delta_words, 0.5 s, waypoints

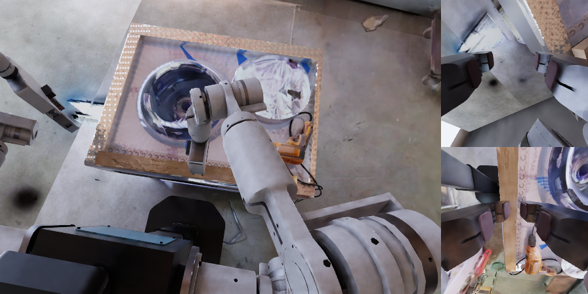R -68 861 199, -6 100 -1, 16 2 99, 34. L -611 895 384, -1 100 -7, 63 -5 -77, 102. Base. Camera 1005, 0 96 28, 100 0 0

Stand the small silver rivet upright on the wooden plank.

R right 0 tipaway 0 open 3 L right 0 B500500500
